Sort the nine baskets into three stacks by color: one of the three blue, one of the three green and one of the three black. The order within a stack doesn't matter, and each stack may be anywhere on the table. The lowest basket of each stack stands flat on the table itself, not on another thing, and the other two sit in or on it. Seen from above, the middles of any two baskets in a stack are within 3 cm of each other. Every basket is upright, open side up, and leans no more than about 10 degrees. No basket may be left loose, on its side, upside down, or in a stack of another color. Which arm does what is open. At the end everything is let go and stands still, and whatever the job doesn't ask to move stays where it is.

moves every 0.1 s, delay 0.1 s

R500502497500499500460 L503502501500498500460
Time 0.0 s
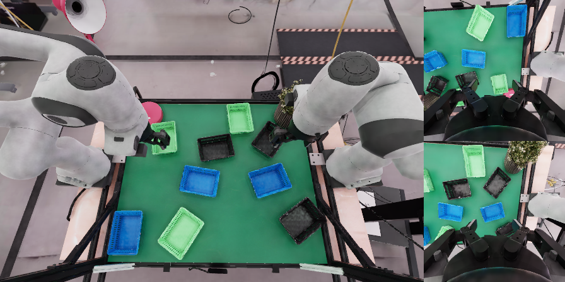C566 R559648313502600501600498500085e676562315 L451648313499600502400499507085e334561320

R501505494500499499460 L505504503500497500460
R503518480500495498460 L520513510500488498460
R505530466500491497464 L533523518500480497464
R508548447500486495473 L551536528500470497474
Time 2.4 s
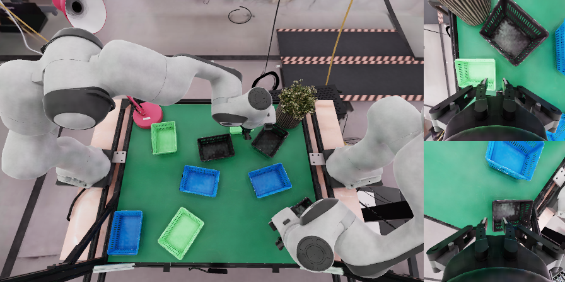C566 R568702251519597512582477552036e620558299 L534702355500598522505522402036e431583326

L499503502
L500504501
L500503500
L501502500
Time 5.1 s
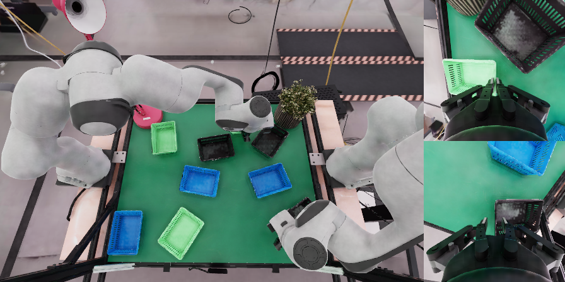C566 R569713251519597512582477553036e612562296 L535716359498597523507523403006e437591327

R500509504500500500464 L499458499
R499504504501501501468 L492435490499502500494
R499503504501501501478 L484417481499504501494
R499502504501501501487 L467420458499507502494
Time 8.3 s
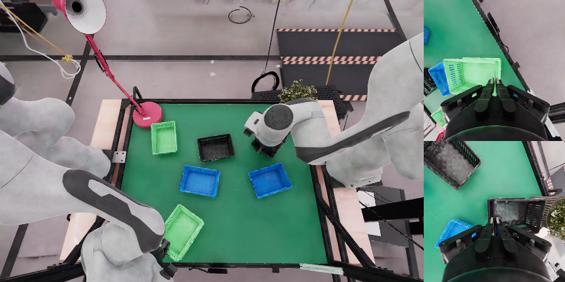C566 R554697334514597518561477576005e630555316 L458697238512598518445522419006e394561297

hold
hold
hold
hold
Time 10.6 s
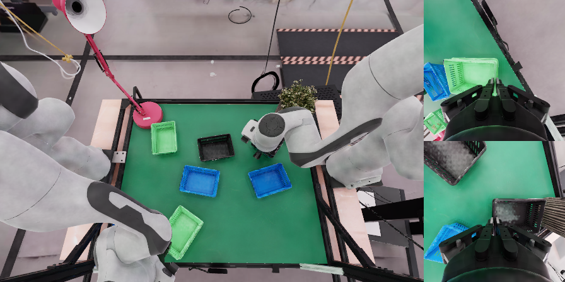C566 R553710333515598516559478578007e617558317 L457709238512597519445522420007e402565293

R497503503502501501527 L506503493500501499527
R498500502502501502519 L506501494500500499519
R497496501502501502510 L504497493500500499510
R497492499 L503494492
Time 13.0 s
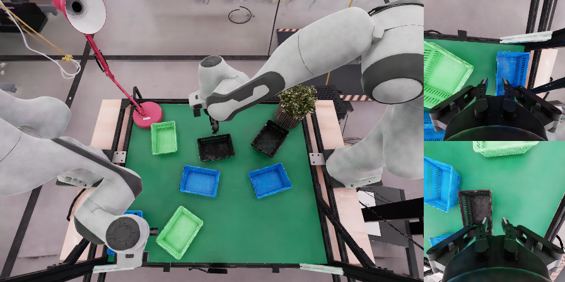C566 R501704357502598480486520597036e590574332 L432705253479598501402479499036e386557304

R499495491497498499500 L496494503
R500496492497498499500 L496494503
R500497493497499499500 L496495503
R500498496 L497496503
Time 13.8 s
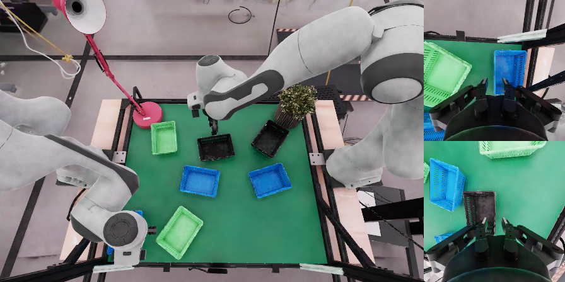C566 R500703354504597477485523596036e590575332 L431703254478598500402478501036e383556305

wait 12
L502500499
L502499498
L502499499
hold
hold
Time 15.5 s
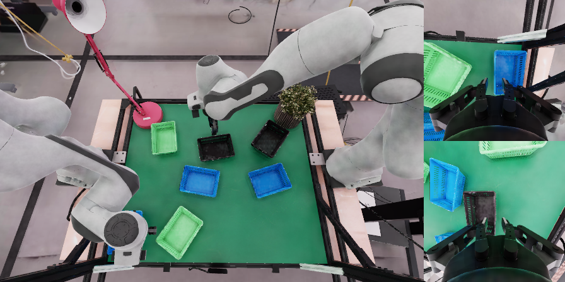C566 R500703354504597477485523596036e589575332 L431703254478598500402478501036e383556305

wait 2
R498503500 L499504499
R497507499 L497507497
R494516498 L496516495
R491524497 L495524493
R491529496 L494530494
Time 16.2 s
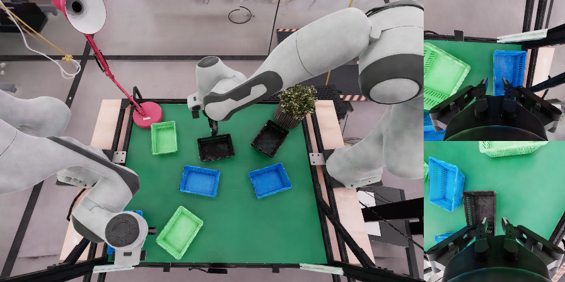C566 R500705354505597477485524596036e588576333 L430705253477597500403477502036e385557304

R493533495 L493534496
R494528496 L494530498
R495522497 L495524498
R495512499501500502464 L497515499501500499464
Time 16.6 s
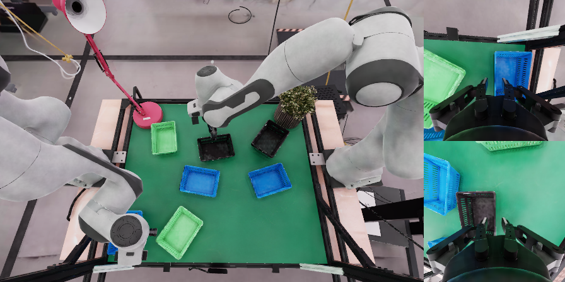C566 R500713352505597476486524596036e585580334 L429713252476597499403476502036e393559301

R495505501502500502464 L499508499501500498464
R495501501502500502468 L501504499501500498468
R495500501501500502478 L502502498501500497478
R496500501501500502487 L502501499501500497487
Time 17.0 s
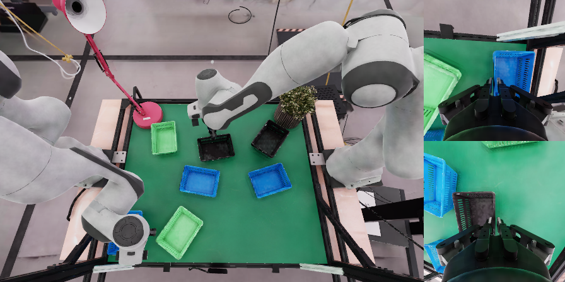C566 R500716352505597476486524596010e584581334 L428716252475597499403475502010e396560300

R497501501501500501494 L501501499501500497494
R498497501501500501494 L506497500501500498494
R499493500501499501494 L510493502501500499494
R499474500 L521474505501501499494
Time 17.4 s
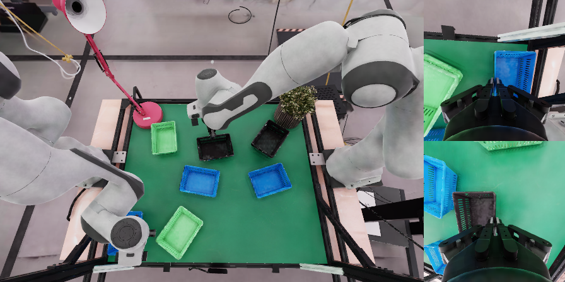C566 R499715352504597477486523596006e584581334 L428716252477597500403477502006e396560300

R501456500 L530456509501503500494
R513435501501495500494 L538436517501514500494
R526421501500491499494 L544422525500524500494
R553429504501483498494 L545430535500536499494
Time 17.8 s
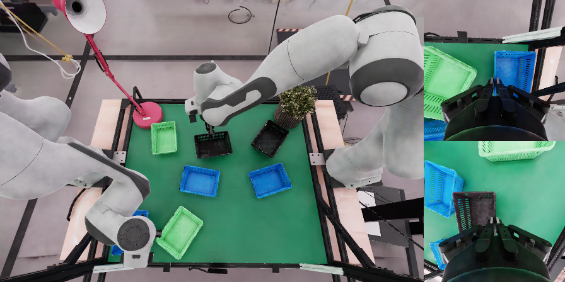C566 R497706352502597477483523596006e588577333 L437707253477597502403477507006e392559303

R578443507501475498494 L543443540500544500494
R599467509501469497494 L540466543500549501494
R611484509501465497494 L538483543501551502494
R614496508501464497494 L539493542501552503494
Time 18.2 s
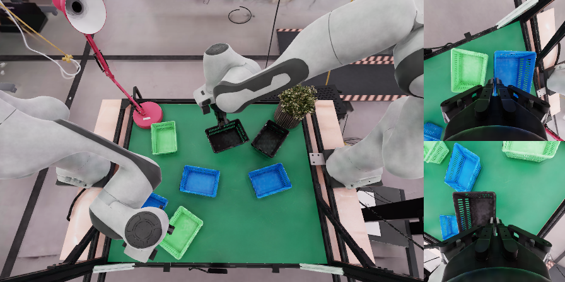C566 R512690354507597478461523589006e601566329 L452691263483598510414480546006e384556307

R614501506501463498494 L539497541501553503494
R602504505501467499494 L541499539501554504494
R590506505502470500494 L543500538501554504494
R565505503502479501494 L545506536500553503494
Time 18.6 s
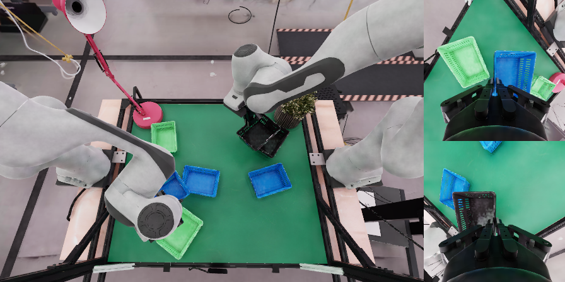C566 R540692356517597482433525570006e615559326 L465690275491598520449478583006e388556309

R545502502502486501494 L546511536500553502494
R527499502502492501494 L541518533500548502494
R516497503502495501494 L535523529500542503494
R512497504502497501494 L524520520500530503494
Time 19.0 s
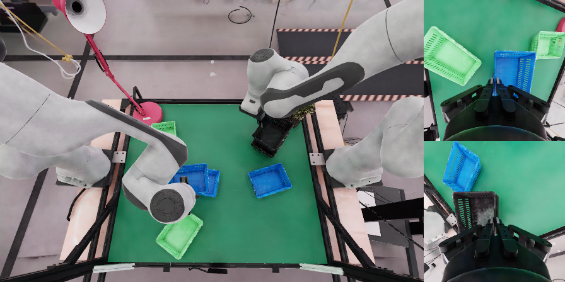C566 R552694356518597484424524560006e622557323 L478693285501597523496477597006e393558310

R510497504502498501494 L516515512500521502494
R510498504 L510508505500512502494
R510498504 L506502502500508501494
R509497503 L504498502499505501494
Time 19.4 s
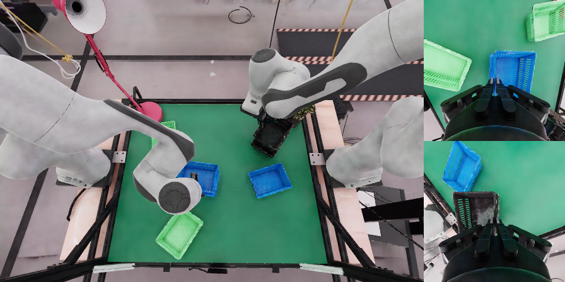C566 R553694356518597485423523559006e623557323 L482698289504597523515477596006e399560311

R507497502 L503497502499503500494
R504498501 L503497503
L502497503
L501498503
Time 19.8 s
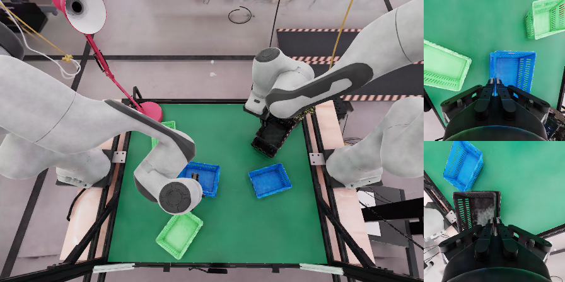C566 R555693356518597486422522559006e625556322 L483698289504597522517477596006e399560311

L500498502
R498501501
R498501501 L499498499
R498501501 L498498498
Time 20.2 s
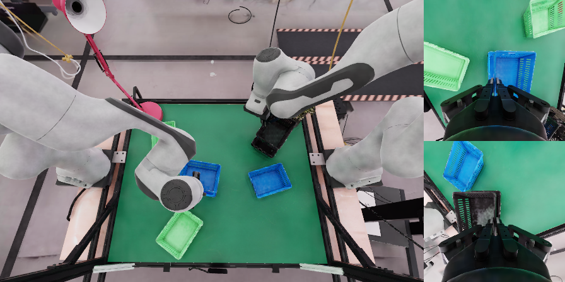C566 R555693356517598486422522559006e625556322 L484698290504597522519478596006e399560311

R498501501 L498498498
R498501501 L498499499
R498501501
R498501501
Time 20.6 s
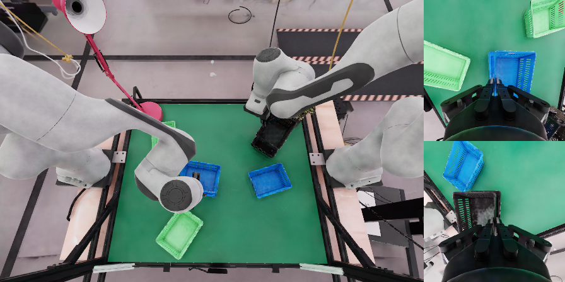C566 R555693356517598486422522559006e625556322 L483697289504598522519478596006e399560311

R498501501
R498501501
R499501500
hold
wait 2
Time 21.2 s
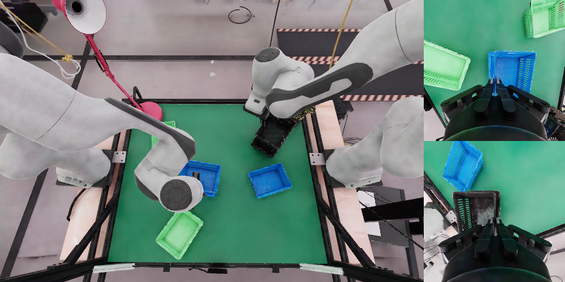C566 R555693357518597486422522559006e625556322 L483697289504598521518478596006e399560311

hold
hold
hold
hold
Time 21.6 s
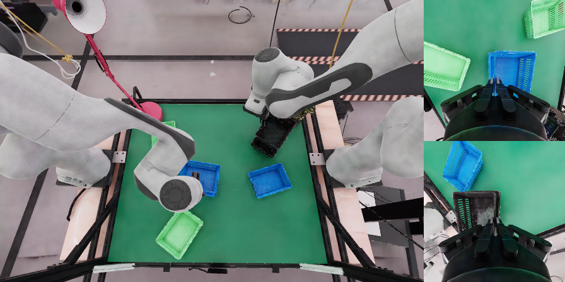C566 R555693357518597486422522559006e625556322 L483697289504598522518478596006e399560311

hold
R499500498 L501504499
R498500496 L501508499
R496504495 L502518498500501500494
R494508494 L504528497
R493518495 L505537498
R491527496 L506543499
R493534496 L506539500
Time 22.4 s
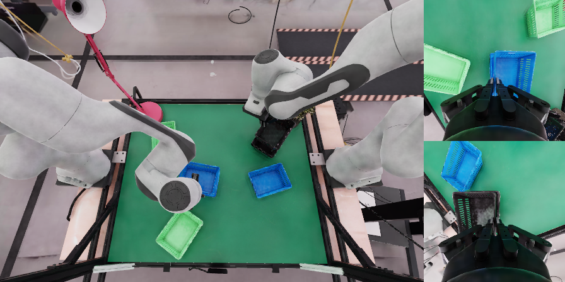C566 R554695357518598486422522559006e623557323 L482702289504598521520478596006e402561311

R494538495 L507533499
R495533495 L508522498501499499530
R495526495 L510514498502499499530
R495515495499501500530 L510509498502499498527
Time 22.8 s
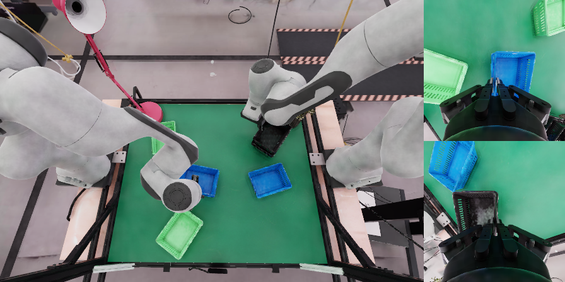C566 R554705357518597487422523559006e616559326 L481710289503598521521479596013e407564311

R494507495499501500530 L510508498502499498518
R494502495499501501527 L509503496501499499509
R494501495500501501518 L508498495
R494496495500501501510 L507482493
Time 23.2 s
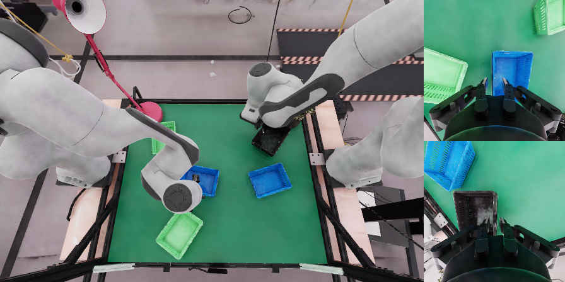C566 R554707357519597487423523559030e613560328 L482710289504598521521479596036e407564310

R493492496 L504468493501498500500
R492474497 L499465502502493500500
R493458498 L494466511502489500500
R497450487499506500490 L487476530501477501500
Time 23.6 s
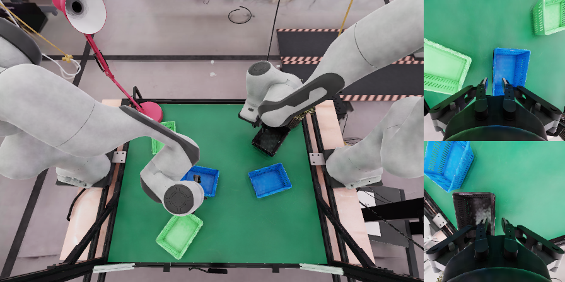C566 R551705357518597487422522559035e614560327 L484703288504598521517479596036e404562310

R501449476499511500490 L480487545501466501500
R507463452499521500493 L474495559501456501500
R511477433499528499500 L471499566501451501500
R517489416499534499500 L470499566500448501500
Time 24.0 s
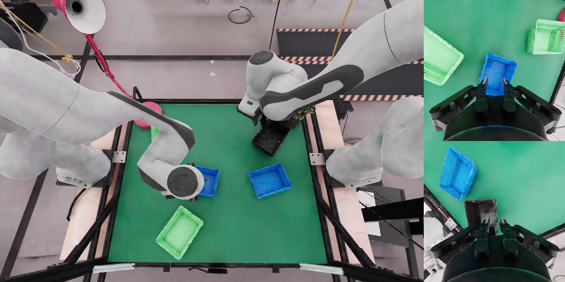C566 R549694352515598484429522567025e622557322 L480699300497598522485478596036e399559313

R521495408500538499500 L469498565500447501500
R520504417501536500500 L470497563501447500500
R518512429502533500500 L470496562501447500500
R516522453502525500500 L470496561501446500500
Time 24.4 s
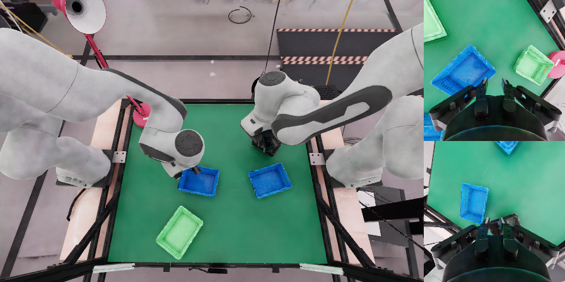C566 R551693327511597479456524586025e629555315 L474700320486598517438478576036e396558318

R513529471501518500500 L470496560500446501500
R509526487501511500500 L471500560500447501500
R506522495500507500500 L472503559500447501500
R503514497500505500500 L475508552500453501500
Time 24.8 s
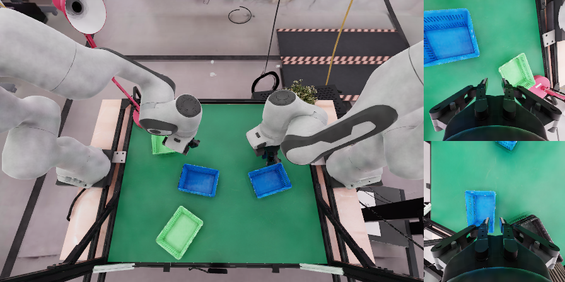C566 R554700317507597478470523593025e629555314 L466700340480598507408479533036e394558322

R501508497500503500500 L478511544500458501500
R501503497 L485511528500470501500
R501501496 L492511516500480501500
R501501496 L497509505500489501500
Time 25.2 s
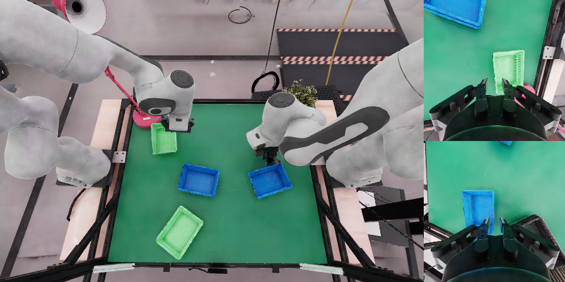C566 R554702318507597478472523593025e627555314 L460701354478598499402478496036e393558326

R501501496 L501508500500494501500
R501501497 L502506499500496501500
R502501498 L503505500500497500500
R502501499 L503505500
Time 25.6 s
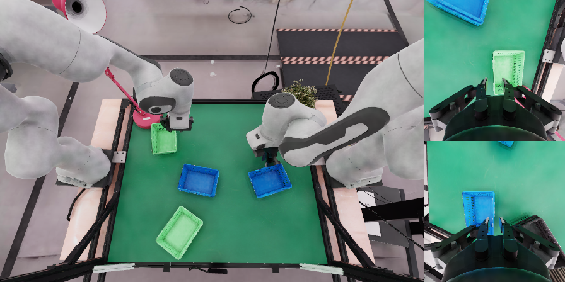C566 R554703317507597478472523593025e627555314 L459702355478597497403478490036e394558327

L503504500
L503504500
L502503500
L503502500
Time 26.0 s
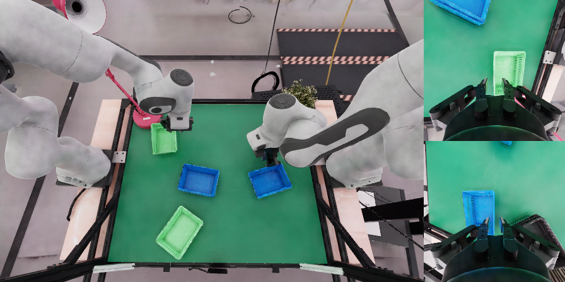C566 R554703317507597478473523593025e627555314 L459703355478597497403478488036e395558327

L502501500
hold
hold
hold
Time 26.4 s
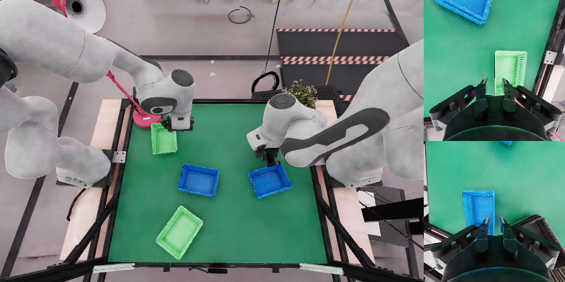C566 R554703317507597478473523593025e627555314 L460704355478597497403478488036e396559327

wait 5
L499503500
L499506500
L498515500
L497524500
L494530500
L492534499
L492529499
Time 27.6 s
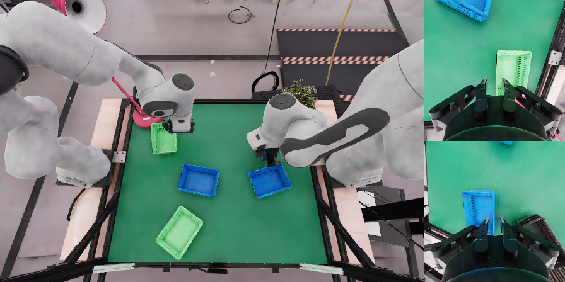C566 R554703317507597478473523593025e627555314 L460709355478598497403478487036e400560328

L493523499
L495514499500501500465
L497507499500501500465
L498502499500501500469
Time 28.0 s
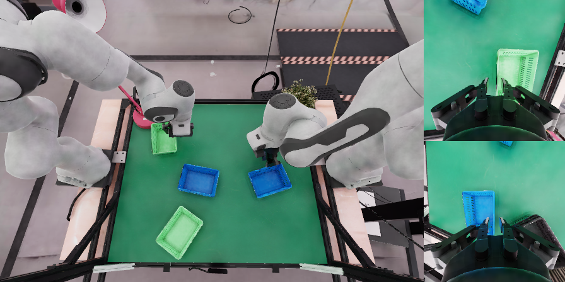C566 R554703317506597478473523593025e627555314 L458716355477597497403477487027e405563329

L498501499500501500478
L499500499500501500488
L498501499500501500494
L498496499500501500494
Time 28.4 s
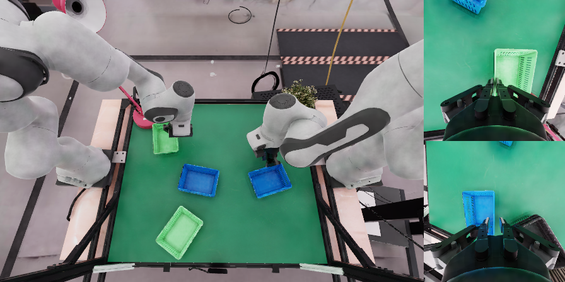C566 R554703317506597478473523593025e627555314 L458716355477597497404477487006e405563329

L498492499500501500494
L499473496
L500454493500502500494
L502434476500506500494
L504419461500508500494
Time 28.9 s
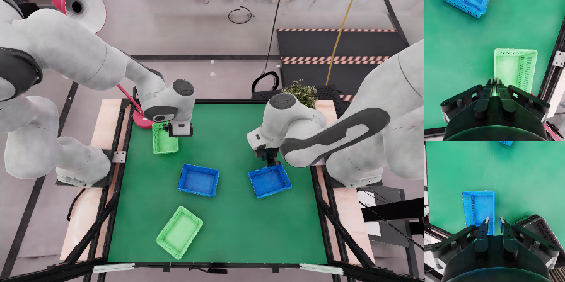C566 R554703317506597478473523593025e627555314 L459712354477597497403477488006e402561328

L507427439501512500494
L508440425501515500494
L507463416502517500494
L505482414502517501494
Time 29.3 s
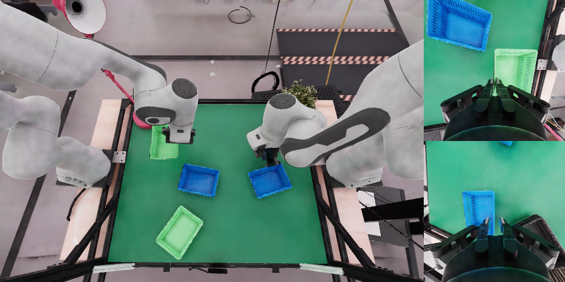C566 R554703317506597478473523593025e627555314 L464692336479598499402479501006e387556322

L505493414501516502494
L507498416500516502494
L511498417500516503494
L516498418500516503494
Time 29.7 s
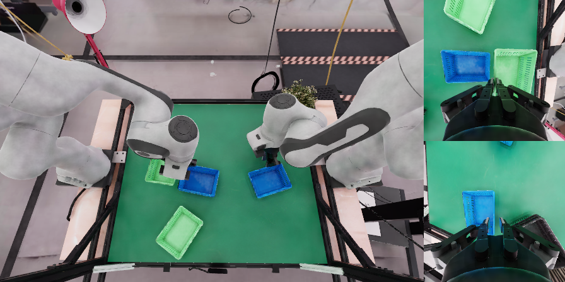C566 R554703317507597478473523593025e627555314 L466690308480598504404480519006e385555316

L519499417501516503494
L521500416501516503494
L522501415501516503494
L523501416501516503494
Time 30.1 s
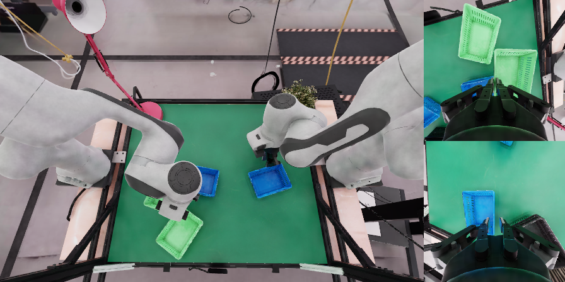C566 R554703317507597478473523593025e627555314 L470689281482598507409481536006e391557311

L524504420502516503494
L524508425503515503494
L522512442503512503494
L519516456503509503494
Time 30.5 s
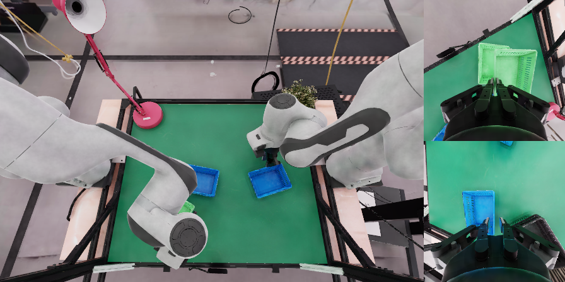C566 R554703317507597478473523593025e627555314 L474690255483598509416481551006e401562304

L515514478503505502494
L512510493503502502494
L509504502503501501494
L508499505503500501494
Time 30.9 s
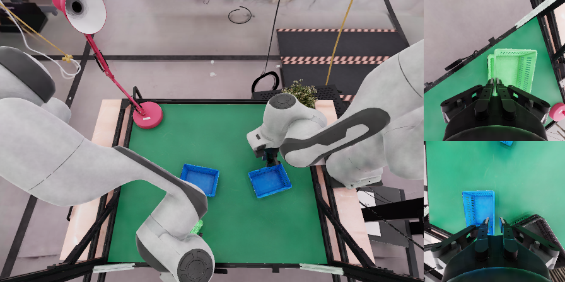C566 R554703317507597478473523593025e627555314 L477694245482598510420480556006e408566299

L506496506503500501494
L506495507503500501494
L505496507503500501494
L505497507503500500494
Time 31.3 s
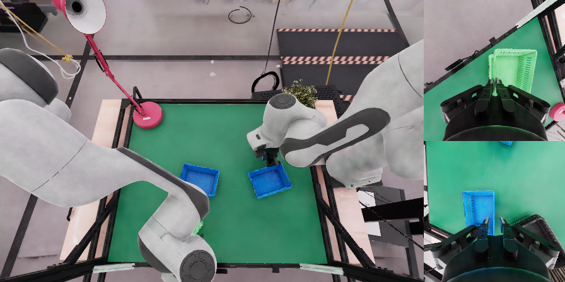C566 R554703317507597478473523593025e627555314 L477694245482598510420479556006e409567299

L504498506
L503499504
L501500502
hold
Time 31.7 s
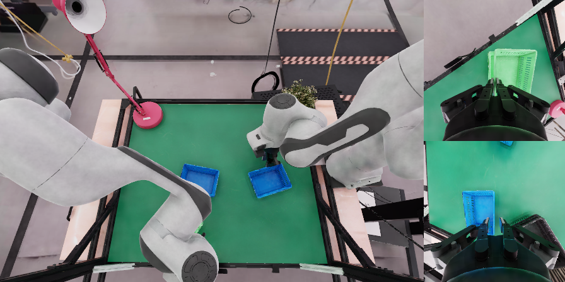C566 R554703317507597478473523593025e627555314 L478694246482598512420478556006e410567299

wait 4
R498503498 L501504499
R497507497 L502508499
R494516494 L504518498
R492525492 L506527497
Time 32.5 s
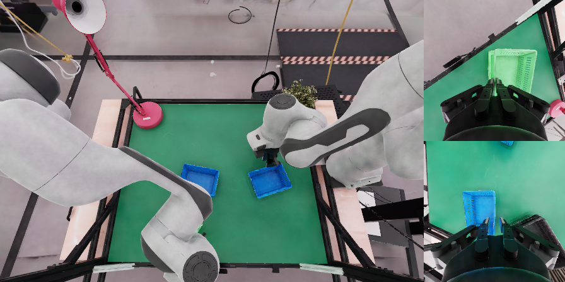C566 R554703316507597478472523593025e626555314 L478695247481597513420477556006e411568299

R492533491 L507534497
R493538491 L506538497
R493535492 L506533498
R493529494 L505526498
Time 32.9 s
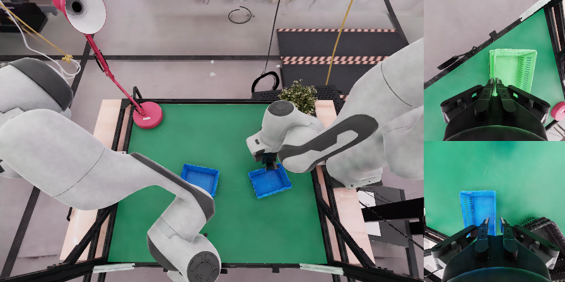C566 R555709314507597478474523594025e620557315 L479703246481597514420476556006e415571298

R492521496500499501475 L505515498499499499530
R491514498500499502475 L505507497499499498530
R491509499500498502479 L505503498499500498527
R491507499500498502488 L504503499499500498518
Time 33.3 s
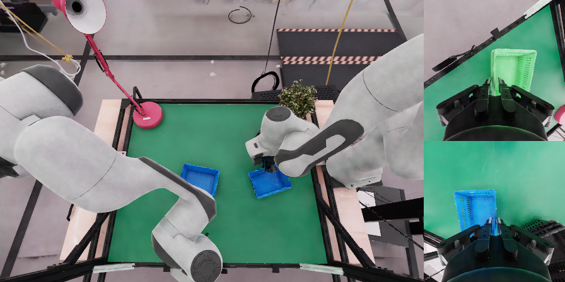C566 R555714313508597478475523594009e614558316 L479708246480597513420476555022e418574297

R492507499500498502494 L505499498499500498509
R492507499500498502494 L507495497
R494503499500498501494 L507476496
R495499500 L507458495
